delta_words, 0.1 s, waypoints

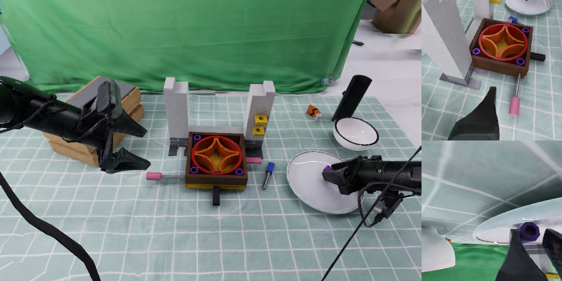R 311 490 362, -45 70 55, -79 -3 -61, 32. L -129 384 340, 75 64 18, 24 0 -97, 83. Camera 517, 2 73 69, 100 -3 0

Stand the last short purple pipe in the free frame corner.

R right 5 up 1 away 5 tipaway 1 cw 1 tipright 1 open 1 L right 1 tipaway 0 close 1
